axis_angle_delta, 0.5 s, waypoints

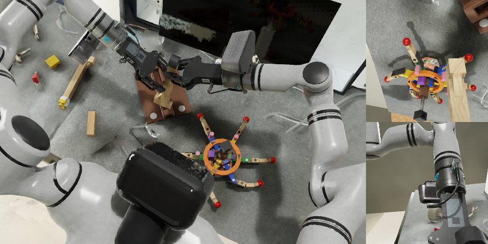R 346 172 313, -20 91 -37, 98 15 -15, 22. L 336 193 266, 3 -80 -60, 98 14 -15, 46. Camera 2 -65 1013, 32 19 -93, 51 -86 0

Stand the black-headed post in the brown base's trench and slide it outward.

right position: 0.0 0.0 0.0; gripper: 0.0
left position: 0.0 -1.2 -0.9; rotation: -0.68 0.55 0.48 0.3; gripper: 4.6
